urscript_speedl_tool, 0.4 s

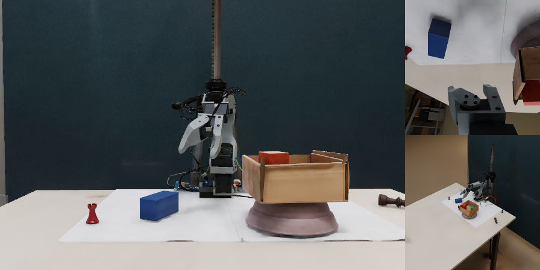R -2 46 502, -14 73 -67, 99 6 -14, 37. Camera 141, 0 5 100, 100 0 0

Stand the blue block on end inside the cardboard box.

speedl(in_tool([0.096, -0.103, 0.033, 0.61, 0.22, 0.59]), a=5)
rq_move(130)
